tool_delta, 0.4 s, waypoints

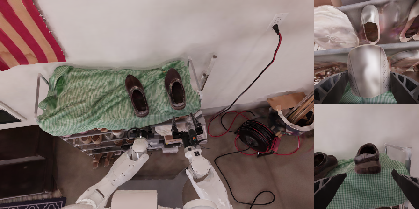R 144 897 390, -19 6 98, 98 5 19, 87. L -76 1163 448, 0 60 80, -100 0 1, 64. Camera 1237, 1 89 46, 100 -1 0

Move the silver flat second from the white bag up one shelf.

R499500500501501500501 L499501515499504499460
